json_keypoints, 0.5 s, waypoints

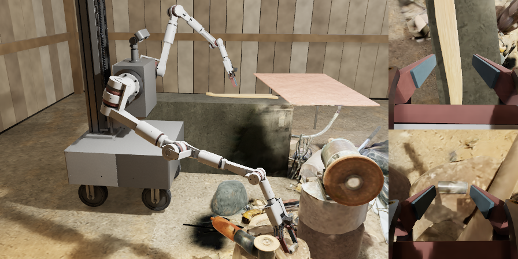R 790 -675 203, 43 -31 -85, -58 -82 0, 65. L 557 499 588, 37 -16 -91, -13 -99 11, 68. Camera 525 -1838 1114, -10 93 -34, 99 11 0
{"right": {"points": [738.5, -638.0, 305.5, 814.4, -639.9, 203.3, 765.2, -709.3, 203.4]}, "left": {"points": [512.5, 517.8, 698.2, 551.6, 455.7, 593.5, 562.9, 542.5, 583.4]}}

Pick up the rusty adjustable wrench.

{"right": {"points": [710.7, -614.0, 401.7, 787.1, -615.8, 299.8, 737.4, -685.6, 299.8]}, "left": {"points": [511.4, 516.7, 695.0, 550.6, 454.8, 590.1, 561.5, 542.7, 580.1]}}
